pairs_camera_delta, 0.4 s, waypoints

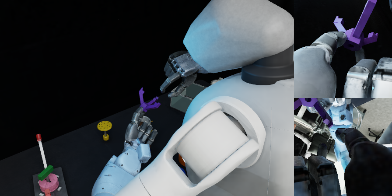R 63 -16 879, -62 77 12, 65 43 63, 26, tips -53 -75 197, -48 -107 197, -27 -76 98, -7 -80 92, 11 -87 83. L -13 40 924, 34 -94 -3, 36 10 93, 25, tips -47 79 196, -47 114 197, -22 76 100, -3 78 94, 16 85 83. Camera 797, 0 -84 -55

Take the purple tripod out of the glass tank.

R: position x=+0 y=+0 z=+0 rotation rx=+0.0 ry=+0.0 rz=-0.1 grip=+3 thumb thumb_x=+0 thumb_y=-1 thumb_z=+0 index index_x=+0 index_y=+1 index_z=+0 little little_x=+0 little_y=+0 little_z=+0 | L: position x=-67 y=-74 z=-120 rotation rx=+3.2 ry=-9.2 rz=+23.6 grip=-15 thumb thumb_x=+0 thumb_y=+0 thumb_z=+0 index index_x=+0 index_y=+0 index_z=+0 middle middle_x=+0 middle_y=+0 middle_z=+0 ring ring_x=+0 ring_y=+0 ring_z=+0 little little_x=+0 little_y=+0 little_z=+0
